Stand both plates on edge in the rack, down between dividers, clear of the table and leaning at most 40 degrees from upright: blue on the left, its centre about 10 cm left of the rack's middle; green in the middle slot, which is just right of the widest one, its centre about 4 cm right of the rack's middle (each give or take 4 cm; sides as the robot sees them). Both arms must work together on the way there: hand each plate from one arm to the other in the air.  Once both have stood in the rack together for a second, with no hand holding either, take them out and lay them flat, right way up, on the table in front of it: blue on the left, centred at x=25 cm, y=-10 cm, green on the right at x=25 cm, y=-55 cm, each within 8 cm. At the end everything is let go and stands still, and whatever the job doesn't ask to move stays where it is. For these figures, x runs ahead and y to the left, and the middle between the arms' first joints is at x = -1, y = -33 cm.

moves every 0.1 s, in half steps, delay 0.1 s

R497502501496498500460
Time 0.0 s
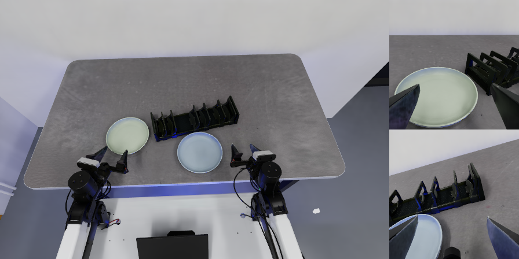C560 R545687340470524592591535520083 L423685335524517595597491477083

R496506502490496501460
R487514506469486500460
R478520510453476499476
R468526513443468500488
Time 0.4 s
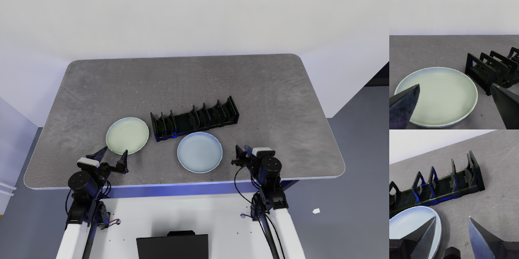C560 R544690342466541584590539518029 L423685335524517595597491477083

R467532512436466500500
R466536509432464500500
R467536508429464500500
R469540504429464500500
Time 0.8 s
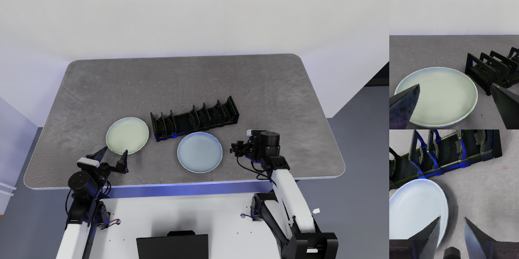C560 R538696345452572550587547517026 L423685335524517595597491477083

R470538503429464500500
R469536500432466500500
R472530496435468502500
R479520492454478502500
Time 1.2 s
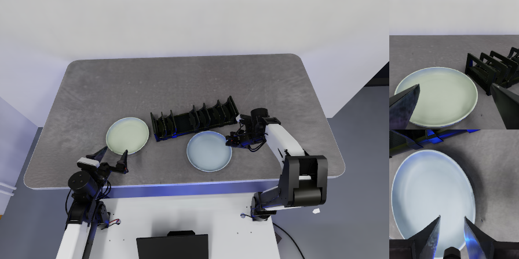C560 R533703348447585505584552512026 L423685335524517595597491477083

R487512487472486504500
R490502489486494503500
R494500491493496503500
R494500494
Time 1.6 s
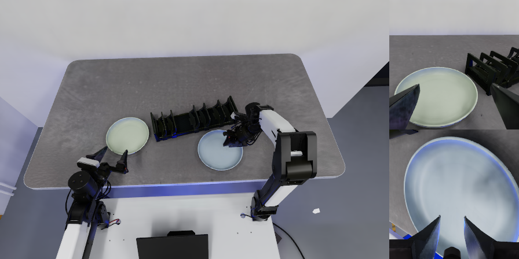C560 R532705348447584493584554511026 L423685335524517595597491477083

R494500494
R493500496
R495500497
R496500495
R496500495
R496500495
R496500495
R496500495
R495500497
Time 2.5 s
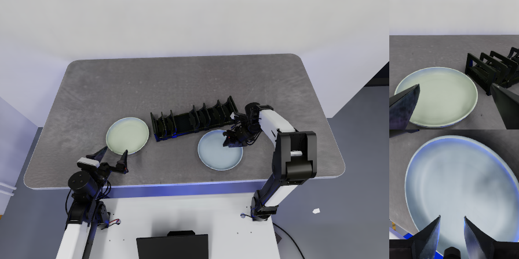C560 R532705347446584492583554511026 L423685335524517595597491477083

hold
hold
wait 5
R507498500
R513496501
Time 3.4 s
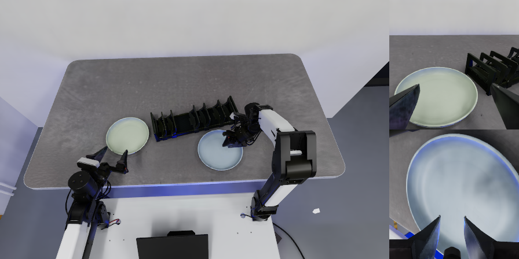C560 R532705347446584492583555511026 L423685335524517595597491477083

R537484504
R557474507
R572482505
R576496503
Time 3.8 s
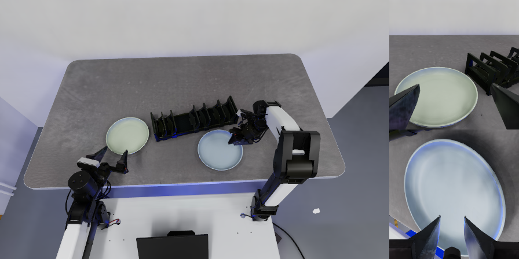C560 R541701349445583493583555510026 L423685335524517595597491477083

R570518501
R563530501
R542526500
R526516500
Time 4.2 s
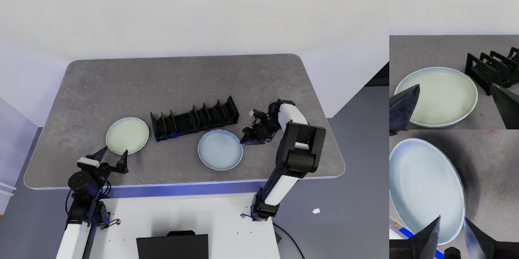C560 R552705350445583492583555510026 L423685335524517595597491477083

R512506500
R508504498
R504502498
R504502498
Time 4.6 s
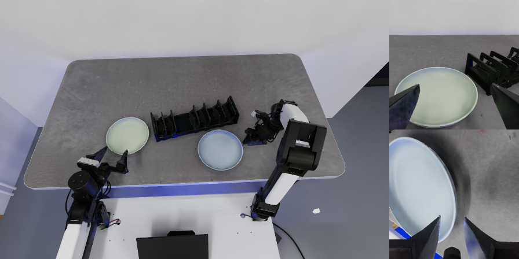C560 R553705350445583492583555511026 L423685335524517595597491477083

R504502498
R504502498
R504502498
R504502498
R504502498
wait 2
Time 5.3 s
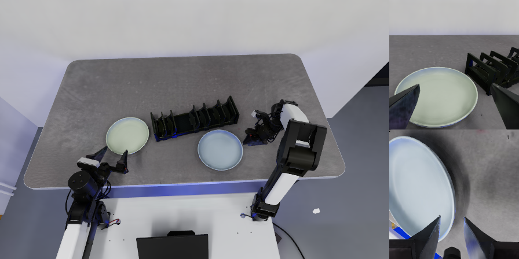C560 R554705350446584492583555511026 L423685335524517595597491477083

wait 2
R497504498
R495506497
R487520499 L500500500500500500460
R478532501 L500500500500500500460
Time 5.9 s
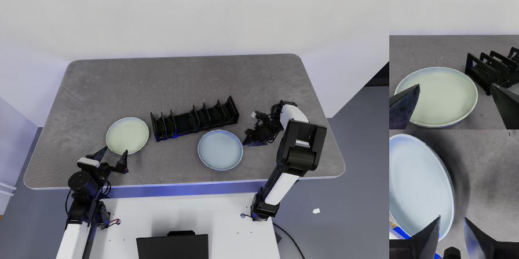C560 R553707349446584491583555512026 L423685335524517595597491477070

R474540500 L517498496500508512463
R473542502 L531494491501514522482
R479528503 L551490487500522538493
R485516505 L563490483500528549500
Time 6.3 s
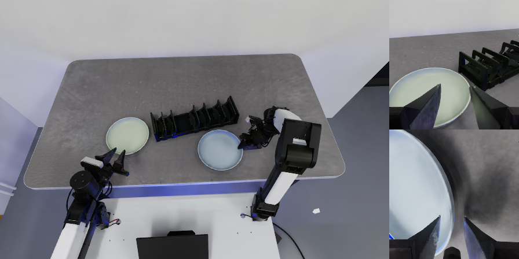C560 R549715348447584491583554512026 L432684333534522591593506464033

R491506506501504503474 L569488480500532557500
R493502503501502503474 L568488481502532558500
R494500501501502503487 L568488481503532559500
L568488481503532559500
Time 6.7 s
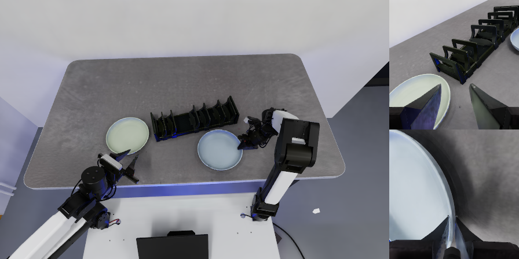C560 R548715349445583492582555511005 L445682329544534583577533445033

R499500502 L570486482503532559500
R501496503 L570486482503534556500
R501472503 L571488481503534556500
R501448503 L572490479502536558500
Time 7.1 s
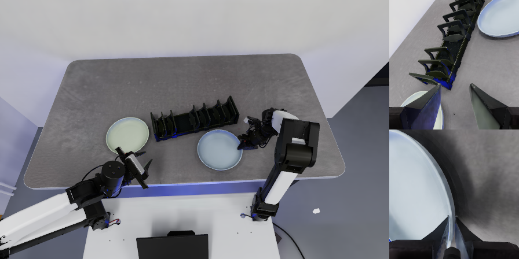C560 R548713349445583492582555511005 L460679325547550572546556431033

R487424499 L572490479502536558500
R468412492 L569490480502536558500
R432412484 L569492480502536558500
R408416481495502504496 L570492478502536558500
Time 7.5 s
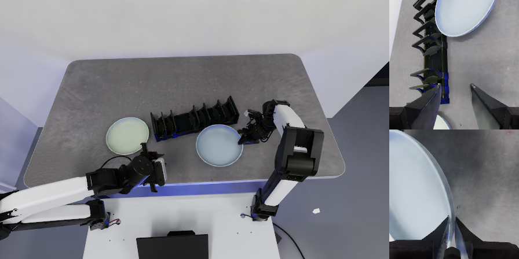C560 R543699348447585493584553513005 L475676321542566562505566425033

R395422479496504507496 L566494478500534557500
R397424480495506508496 L562494480501534555500
R424444486496506507496 L540498485501524540500
R449462492497506505496 L522502490501516529500
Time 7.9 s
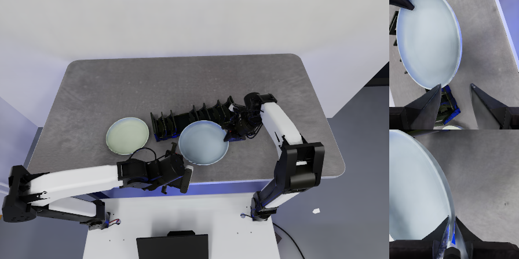C560 R525686344446584491583555513005 L488675317532578554469563428033

R475482499498506503496 L507502497500508514500
R487488501 L500504500500502507500
R495492504
R495492504
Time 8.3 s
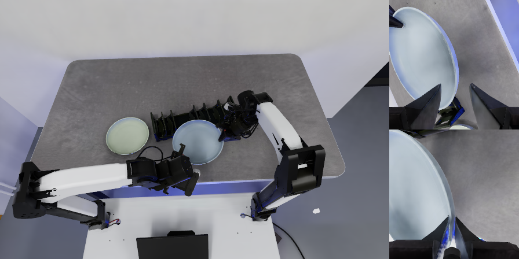C560 R523684343446584490583555510005 L488675316529579554464561429033

R495494504
R496494502
R496494502
R496494502
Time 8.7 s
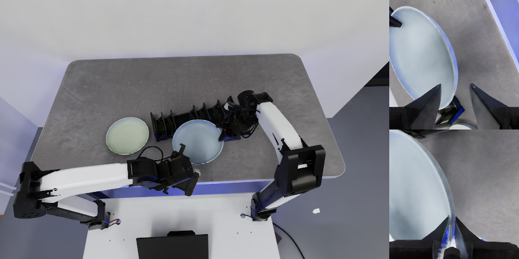C560 R523684344446584490583555510005 L488675316528580554463561429033

R493494503
R493494503
R493494503
R494494501
R494494501
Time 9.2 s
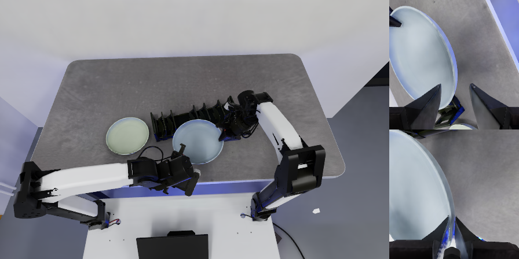C560 R523684343446584491583555510005 L488675316528580554463561429033

R496496502
R496496502
R496496502
R496496502
R496496502
R496496502
R496498502
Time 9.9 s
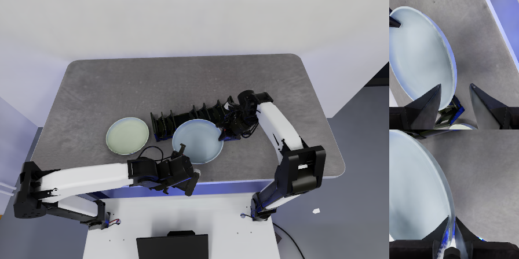C560 R523684344445583491583555510005 L488675316528580554463561429033

hold
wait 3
L502502501
L502506504
L508518514498500496500
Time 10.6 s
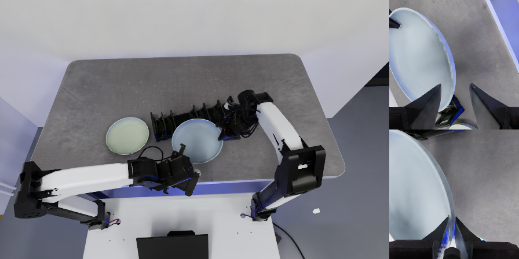C560 R523684344445583491582556510005 L488675317528580554463560429033

L514530523498502492500
L520538524496502491500
L525538525497504489500
L521528520498504492500
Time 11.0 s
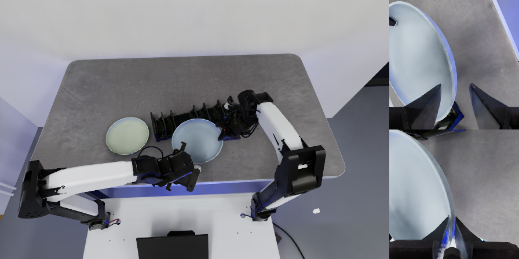C560 R523684344445583491582556510005 L490682322530579553467561428033

L516518512497504493500
L511508505499504494467
L506504499499502497467
L504502498498502499481
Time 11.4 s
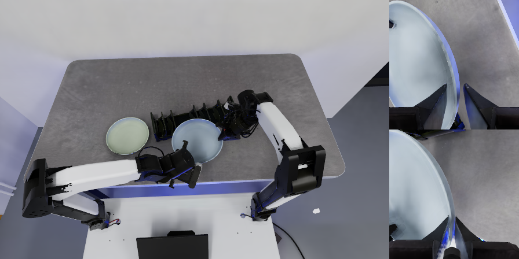C560 R523684344445583491582556510005 L492684323533579552468561428004

L506500499
L506500499
L506500499
L506500499
L506500499
R501500498500500500532 L504500498
R501500498500498500532 L504500498
R501502498500500500524 L504498498
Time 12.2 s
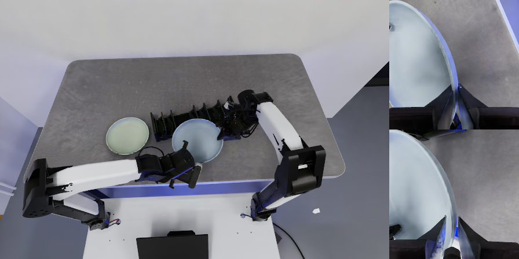C560 R522683344444582491582557510031 L492685323533579551467560427004

R504504500501500498505 L503498499
R503504502
R505504503
R505504503
R505502503
R505502503
R514490504
R523478505
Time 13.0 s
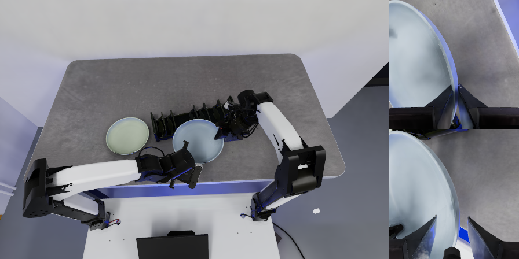C560 R522682344443582491581557510035 L492684323534579551467561427004

R538462503 L501498503499498497497
R548454499 L498496503499494494497
R561456489 L495486511490482482497
R571462481 L492478516483472471497
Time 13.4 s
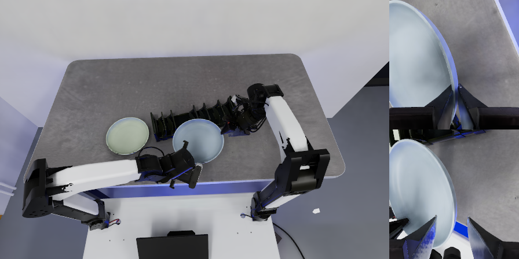C560 R530674345443582493581557510035 L492684324535579551472560425004

R563474478 L492468521478464460497
R552482481 L494464520474460455497
R532494487498496496500 L494462525472458454497
R517500492499496494500 L495460527472458454497
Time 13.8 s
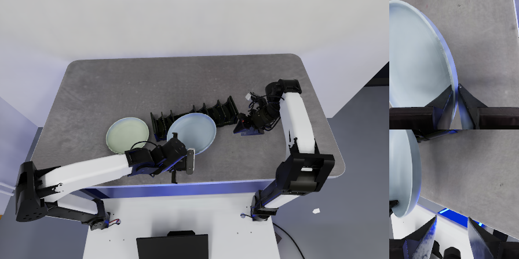C560 R539669343442581493581558509035 L490678328542577549506551414004

R509504496500496496500 L494454532473458453497
R508504498 L493450533473458453497
R508504498 L493450541473458453497
R507504497 L494452543473458453497
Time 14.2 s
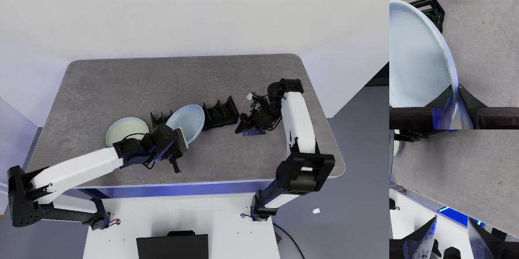C560 R539669342443582492581558510035 L488670335550572549541530414004

R507504497 L495458549473458453497
R508504498 L495460553473460453497
R508504498 L493462560473460453497
R508504498 L492462561473460453497
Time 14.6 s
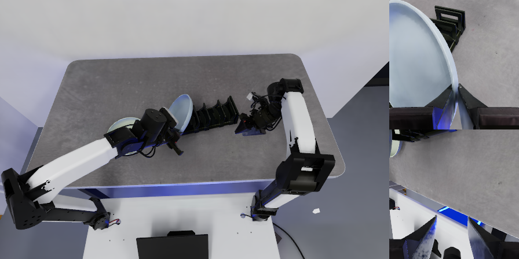C560 R539669342443582492581558511035 L486664345555565552568501426004

R507504497 L490462565475460454497
R507504497 L488460565475458454497
R506504499 L483464565475460454497
R506504499 L481466564476462455497
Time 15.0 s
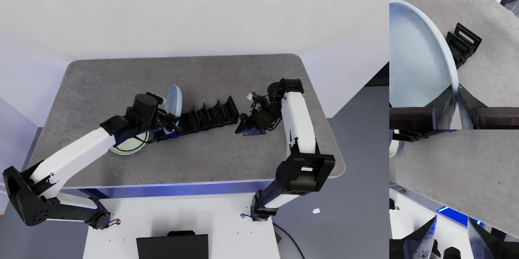C560 R539669342443582492581558511035 L483658357558558557581470449004

R506504499 L486474548483472466497
R506504499 L492478532489482476497
R506504499 L498486515494492487497
R504502498 L500492507499498494497
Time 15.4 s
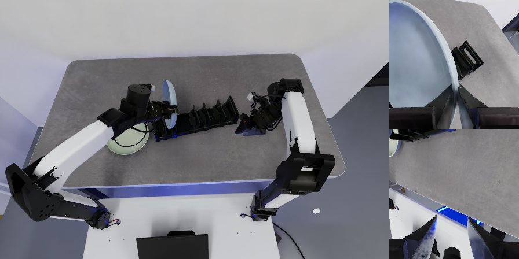C560 R540669342444582492582557511035 L481655364558554560581453464004

L503494502
L501494503
L501494503
L501494503
L501494503
L501494503
L501496503
